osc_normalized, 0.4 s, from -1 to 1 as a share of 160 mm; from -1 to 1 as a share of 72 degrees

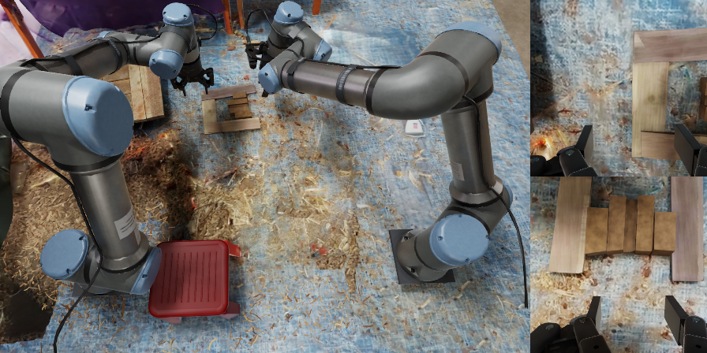R 598 -16 105, -4 25 -97, 99 16 0, 57. L 572 219 125, -1 4 -100, 11 -99 -4, 70. Camera -162 7 1031, 41 -2 -91, -4 -100 0

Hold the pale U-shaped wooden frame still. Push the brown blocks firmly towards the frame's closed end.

done
